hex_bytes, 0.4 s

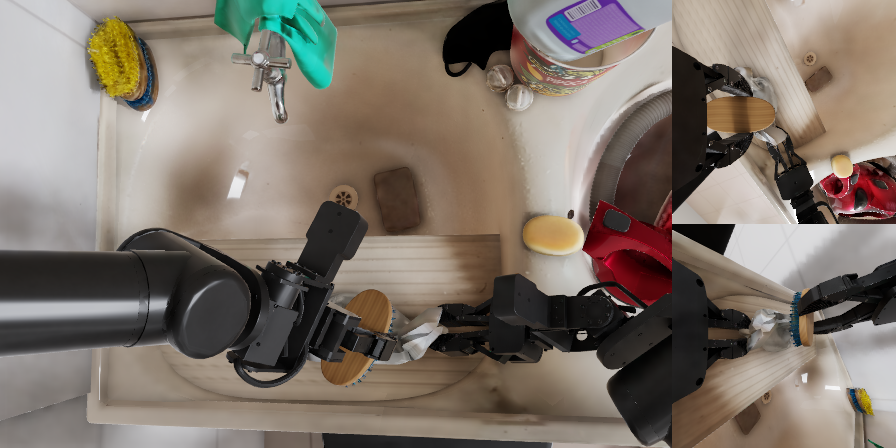R -10 865 -64, -84 53 -9, 10 32 94, 13. L -97 776 -58, 26 96 -13, 87 -28 -40, 67. Camera 850, -16 98 10, 99 16 0

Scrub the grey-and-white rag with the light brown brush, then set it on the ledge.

800800800800800800F5C7F27FA86F800800800C10
